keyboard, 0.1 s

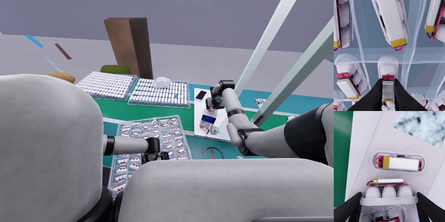R 309 539 547, 7 94 34, 100 -7 -3, 61. L -112 671 223, -20 98 -4, 16 -1 -99, 13. Base. Camera 705, 0 72 69, 100 0 0

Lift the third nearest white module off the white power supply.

R> a3 r5 w1 i1 x13 L> d1 s1 z13
